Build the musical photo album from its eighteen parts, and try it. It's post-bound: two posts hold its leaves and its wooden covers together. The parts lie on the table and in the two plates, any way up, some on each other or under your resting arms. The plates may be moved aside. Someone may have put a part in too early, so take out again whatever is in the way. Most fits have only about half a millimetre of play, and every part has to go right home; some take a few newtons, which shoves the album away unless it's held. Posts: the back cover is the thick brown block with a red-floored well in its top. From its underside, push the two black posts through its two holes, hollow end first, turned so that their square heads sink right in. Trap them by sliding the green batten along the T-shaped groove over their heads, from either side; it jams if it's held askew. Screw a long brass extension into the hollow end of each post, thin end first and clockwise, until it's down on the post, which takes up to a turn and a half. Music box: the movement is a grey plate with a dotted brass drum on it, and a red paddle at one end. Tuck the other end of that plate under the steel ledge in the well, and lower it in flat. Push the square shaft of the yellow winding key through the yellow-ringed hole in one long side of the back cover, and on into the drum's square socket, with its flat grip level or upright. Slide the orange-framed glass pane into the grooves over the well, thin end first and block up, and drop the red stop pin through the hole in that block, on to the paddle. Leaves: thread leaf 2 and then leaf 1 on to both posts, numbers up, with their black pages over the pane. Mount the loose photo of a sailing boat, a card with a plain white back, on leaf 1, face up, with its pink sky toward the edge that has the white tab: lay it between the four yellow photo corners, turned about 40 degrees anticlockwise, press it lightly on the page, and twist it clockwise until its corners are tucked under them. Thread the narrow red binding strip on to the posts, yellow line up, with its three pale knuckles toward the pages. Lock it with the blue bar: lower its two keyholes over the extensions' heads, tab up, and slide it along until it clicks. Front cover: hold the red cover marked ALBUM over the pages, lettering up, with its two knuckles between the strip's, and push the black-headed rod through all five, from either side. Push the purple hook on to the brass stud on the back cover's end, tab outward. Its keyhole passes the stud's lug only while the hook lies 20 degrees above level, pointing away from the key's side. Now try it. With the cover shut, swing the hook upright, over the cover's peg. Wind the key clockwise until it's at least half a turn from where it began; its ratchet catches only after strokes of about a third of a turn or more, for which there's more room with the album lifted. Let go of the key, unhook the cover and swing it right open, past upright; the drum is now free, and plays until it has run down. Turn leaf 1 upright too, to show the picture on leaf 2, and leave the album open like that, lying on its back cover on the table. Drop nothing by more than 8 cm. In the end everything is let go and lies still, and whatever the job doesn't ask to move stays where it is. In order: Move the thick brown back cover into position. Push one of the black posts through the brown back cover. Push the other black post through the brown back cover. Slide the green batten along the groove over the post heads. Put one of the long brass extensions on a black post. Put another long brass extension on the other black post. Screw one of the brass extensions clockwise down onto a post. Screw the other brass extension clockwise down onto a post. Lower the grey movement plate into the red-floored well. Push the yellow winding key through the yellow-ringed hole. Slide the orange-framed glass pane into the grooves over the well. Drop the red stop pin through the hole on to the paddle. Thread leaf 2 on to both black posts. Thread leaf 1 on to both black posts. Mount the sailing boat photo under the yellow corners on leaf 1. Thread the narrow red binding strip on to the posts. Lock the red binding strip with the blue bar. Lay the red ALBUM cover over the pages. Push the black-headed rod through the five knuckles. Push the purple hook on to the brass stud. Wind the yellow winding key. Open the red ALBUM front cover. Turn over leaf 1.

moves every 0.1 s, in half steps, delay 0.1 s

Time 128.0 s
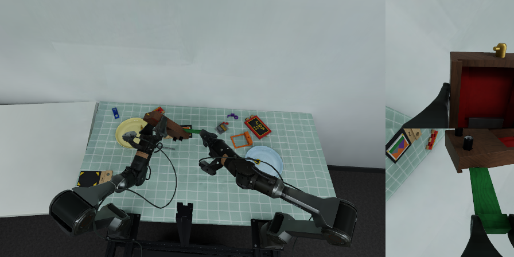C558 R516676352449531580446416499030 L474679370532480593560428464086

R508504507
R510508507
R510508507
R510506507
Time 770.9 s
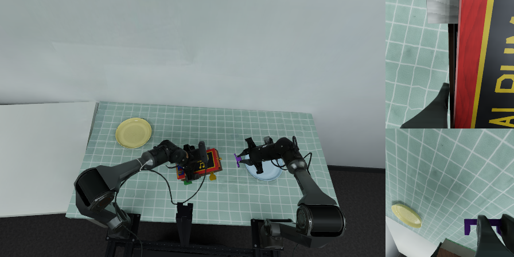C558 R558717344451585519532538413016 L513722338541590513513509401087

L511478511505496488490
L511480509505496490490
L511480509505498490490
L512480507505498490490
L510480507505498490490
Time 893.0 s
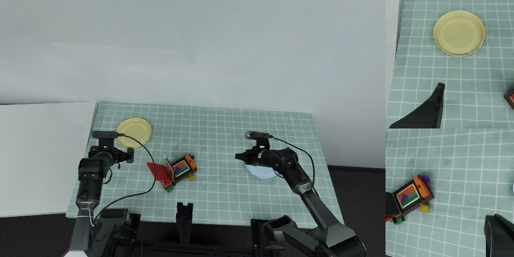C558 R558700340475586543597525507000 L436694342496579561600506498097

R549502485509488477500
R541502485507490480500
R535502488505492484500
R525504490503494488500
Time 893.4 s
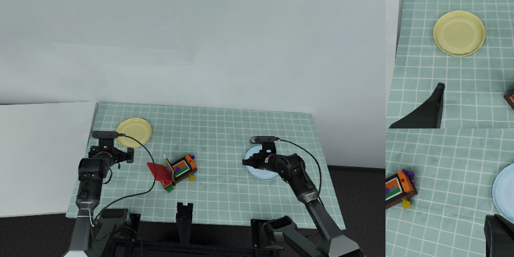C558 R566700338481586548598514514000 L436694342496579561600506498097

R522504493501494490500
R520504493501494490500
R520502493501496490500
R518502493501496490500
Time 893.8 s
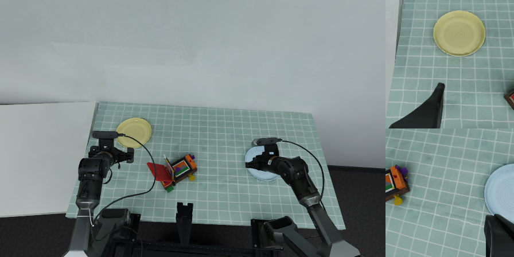C558 R568700337484585549598509517000 L436694342496579561600506498097

R518504493500498492500
R516504493500498492500
R514504493500498494500
R510504495500498494500
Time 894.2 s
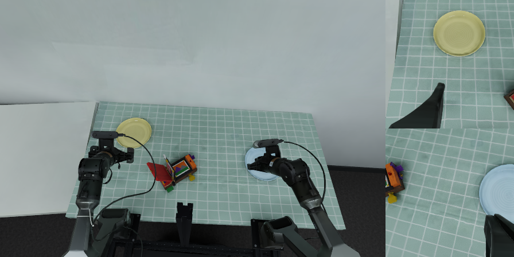C558 R570700336486585551598505519000 L436694342496579561600506498097

R508504496
R506502498
R506502498
R504502498
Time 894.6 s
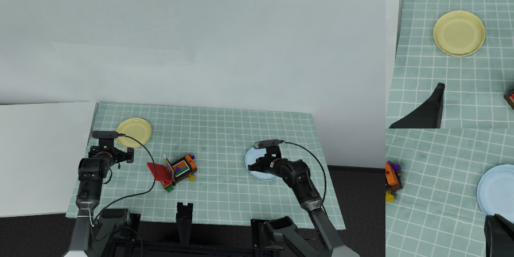C558 R571700336487585551598504519000 L436694342496579561600506498097

R504502498
R504502498
R504502498
R504502498
R504502500
hold
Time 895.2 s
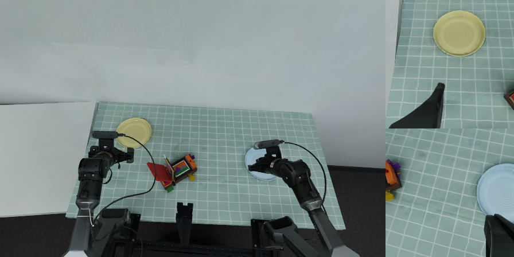C558 R571700335487585551598503520000 L436694342496579561600506498097

hold
hold
hold
L508492503500508504500
L518484507500516508500
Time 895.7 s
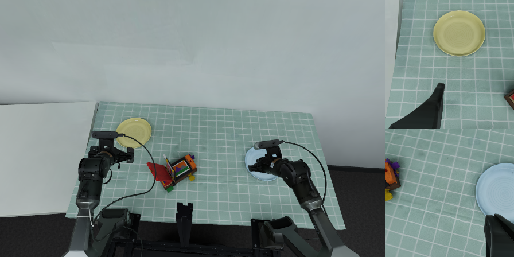C558 R572700335487585550598503520000 L436694342497579561600506498097

L533474512501528514495
L541474513499538520495
L547480511495542522495
L549486509496544524495
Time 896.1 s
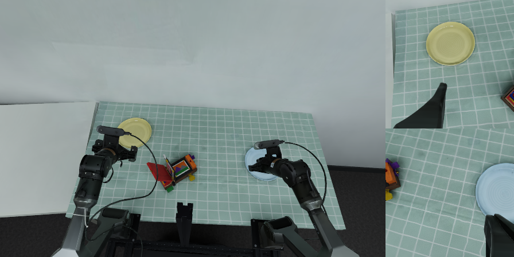C558 R572700335487585550598503520000 L442688344501577564598513482092

L551494507496544526495
L551498507496546526495
L552506505496544528495
L554510503496544528495
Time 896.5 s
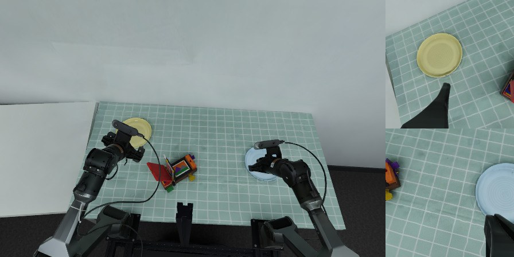C558 R572700335487585550598503520000 L451685346508577564587525458085

L554516501496544528495
L554520499496544528495
L556528495496544530495
L556532493496544530495
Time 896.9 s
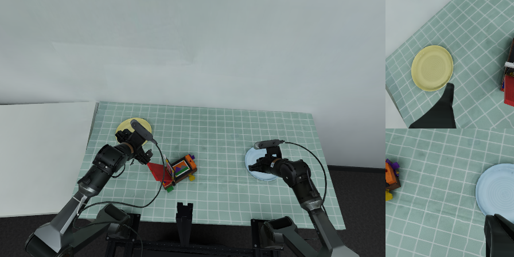C558 R572700335487585551598503520000 L461686346514578561569536438078

L553536489498544530495
L553542487498544530495
L553548481498544530495
L551556479498544530495
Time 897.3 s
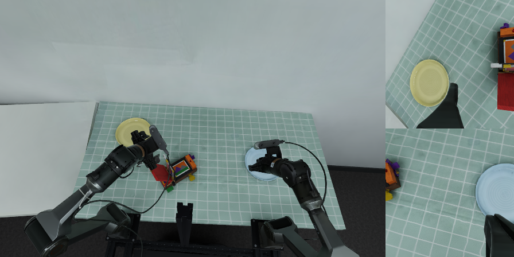C558 R572700335487585551598503520000 L471690344517580557546545423071

L549560475500544530495
L546564473500544530495
L544566469500544532495
L540566465500544532495
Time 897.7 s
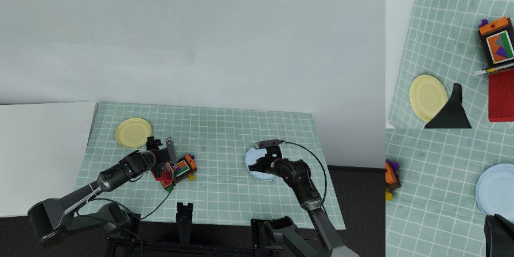C558 R572700335487585551598503520000 L480698340519583553518550415064

L536570462502544532495
L530572460502544530495
L523574456502544530495
L521576455502544532495
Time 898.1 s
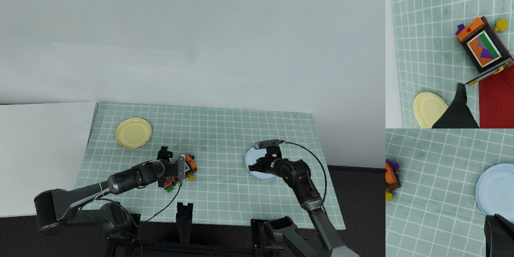C558 R572700335487585551598503520000 L487709333520585549486551415057

L515576453502546532495
L509578453504546532495
L501578452504546532495
L497578452504544530495
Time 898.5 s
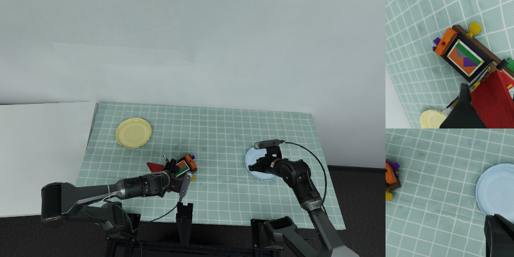C558 R572700335487585551598503520000 L490718326520587545461549422050

L489578451504544530495
L483578451504544532495
L475578453504544532495
L471574458504542532495
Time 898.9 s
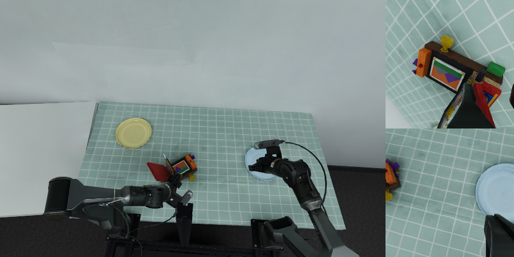C558 R572700335487585551598503520000 L490729317518589542437544436043

L474556472501530524495
L475550480501526520495
L475548484501522518495
L475546488503520518495
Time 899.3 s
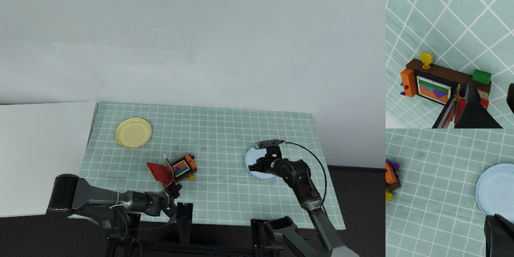C558 R572700335487585551598503520000 L487737312517590540423537449037

L480542495503514514495
L484538501503508512495
L486536503501504510495
L484530505500502508495
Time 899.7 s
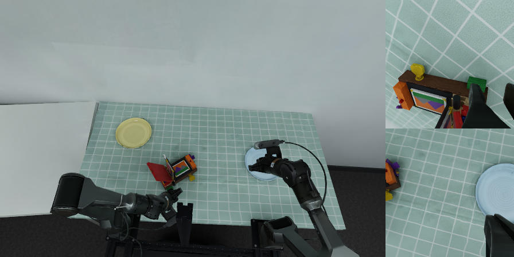C558 R572700335487585551598503520000 L487742311516590539417534456029

L484528507500500508495
L485528509500498508495
L483524509500496508495
L483522509500496506495
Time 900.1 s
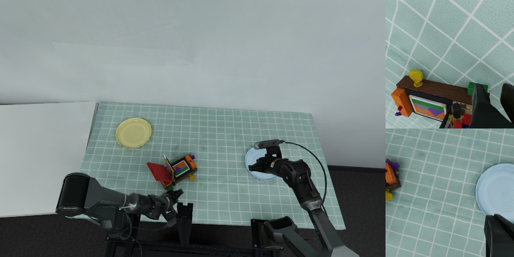C558 R572700335487585551598503520000 L487744311517590539416534457023

L483522509500496506495
L483520509500498508495
L480520507500498508495
L480516505500498508495
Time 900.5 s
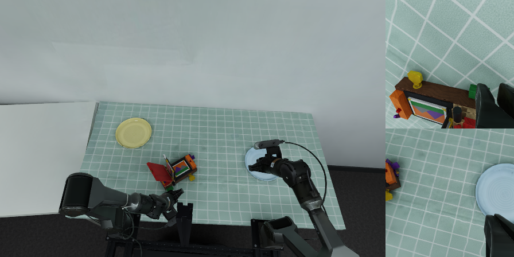C558 R572700335487585551598503520000 L488746312517590539416534457016

L480514505500496508495
L480514505500496508495
L480514505500496508495
L480512505500496508495
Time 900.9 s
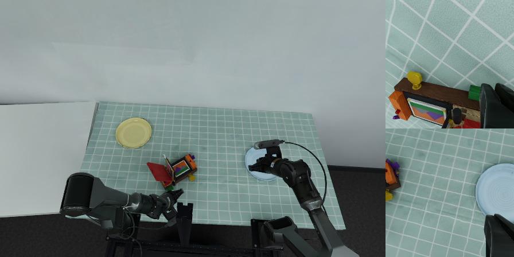C558 R572700335487585551598503520000 L488746312517590539416534457006

L480512505500496508500
L480512505500498506500
L480512505500498506500
L480512503500496508500
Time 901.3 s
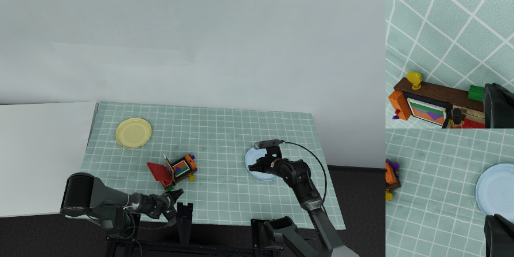C558 R572700335487585551598503520000 L488746312517590539416534457000

L480510503500496508500
L480510505500496508500
L480510505500496508500
L482510505500496506500
L482510503500498508500
L480510503500496508500
L478510505500496508500
L480510505500496508500
L480510505500496508500
L480510505500496508500
L480510505500496508500
L480510503500496508500
L480510503500498508500
L480510505500496508500
L480510505500496508500
L480510503500498508500
L482510503500498508500
L482510503500498508500
L480510505500496508500
L480510505500496508500
L480510505500496508500
L482510503500498508500
L482510503500498508500
L482510503500498506500
L482508503500498506500
L482508503500496506500
L484508503500498506500
L484508503500498506500
L484508503500498506500
L484508503500498506500
L484508503500498506500
L484508503500498506500
L486506503
L490504503
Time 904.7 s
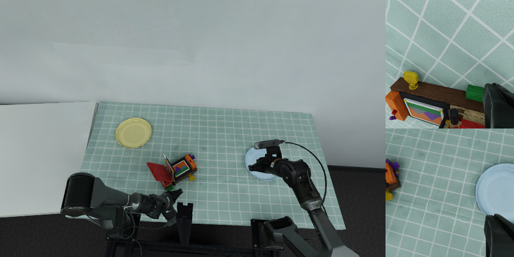C558 R572700335487585551598503520000 L486747312516591539416533457000

L494504502
L494502500
L494502500
L494502500
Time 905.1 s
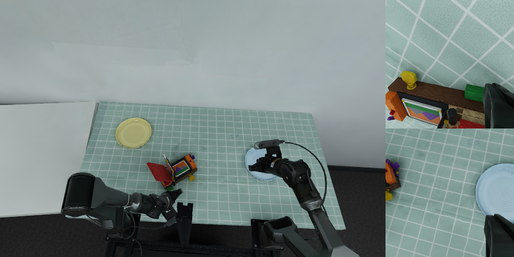C558 R572700335487585551598503520000 L486748312515591539416532457000

L494502500
L496502500
L496500502
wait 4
L499512508
L501524514
L503532516
L509532515
L511526513
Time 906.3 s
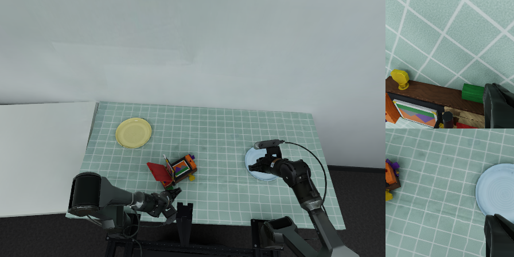C558 R572700335487585551598503520000 L484751315511591540415530456000

L509520509
L506512508
L502508506
L500506504
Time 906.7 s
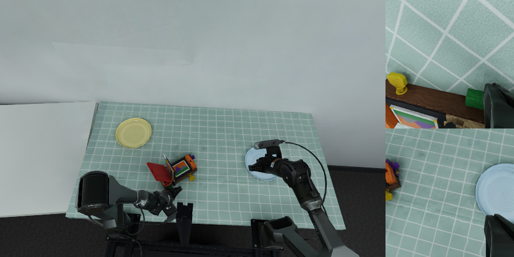C558 R572700335487585551598503520000 L485754317512591540416531456000

L498504504
L500502504
L500502504
L500502504
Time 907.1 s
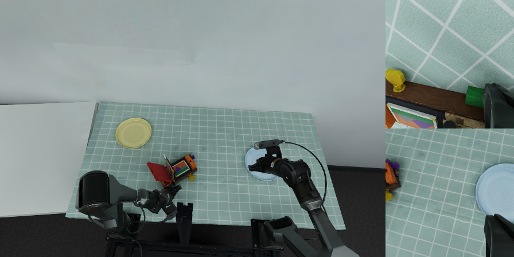C558 R572700335487585551598503520000 L484754319512591540416531455000

L500502504
L500500504
L500500504
L500500502
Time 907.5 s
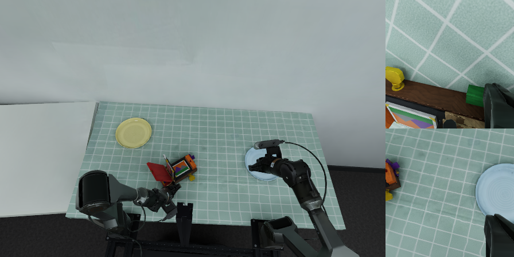C558 R572700335487585551598503520000 L484755320513591539416531455000

L498498502502504498500
hold
hold
hold
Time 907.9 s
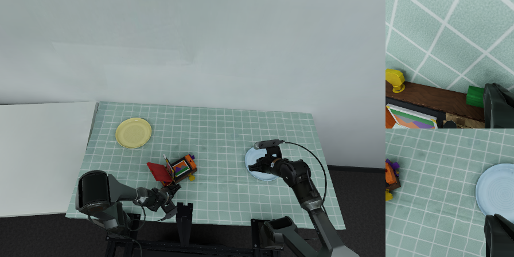C558 R572700335487585551598503520000 L484755320514591539415531457000

hold
hold
hold
hold
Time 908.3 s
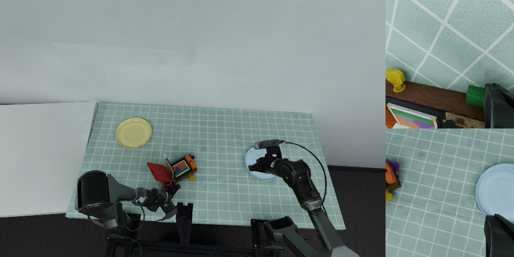C558 R572700335487585551598503520000 L484755320514591539415532457000

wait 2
L500500504
L498500504
L498500504
L498500504
L498500504
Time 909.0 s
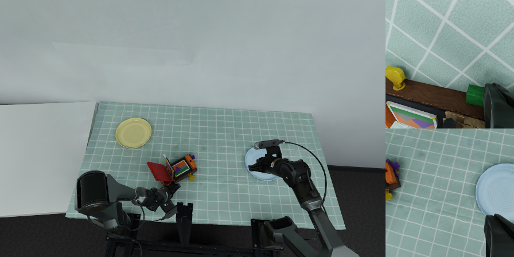C558 R572700335487585551598503520000 L483755320514591540416532457000

L498500504
hold
hold
hold
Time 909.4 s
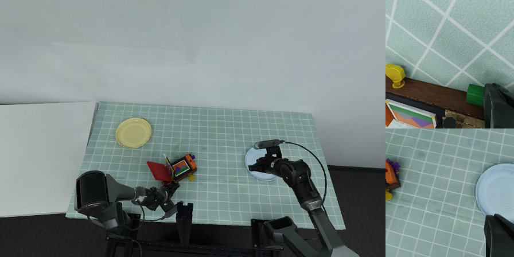C558 R572700335487585551598503520000 L483755321514591540416533456000

hold
L505500492
L511500481500500500500
L510492475
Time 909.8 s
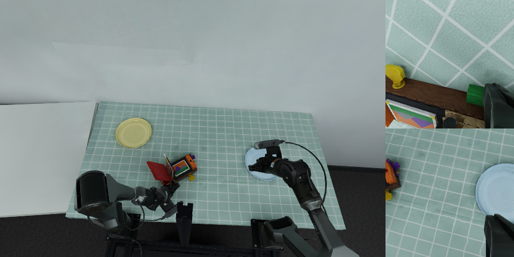C558 R572700335487585551598503520000 L483755321514591540416532457000

L512482469
L508456461
L505434456
L503434458
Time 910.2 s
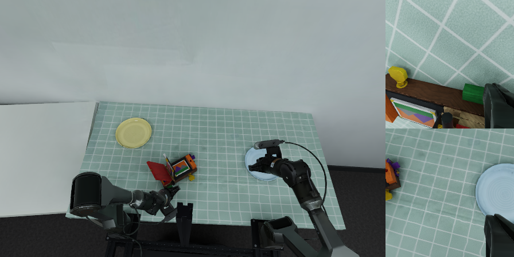C558 R572700335487585551598503520000 L483750317514590541416532457000

L502442460
L502456468
L506464472
L508472475
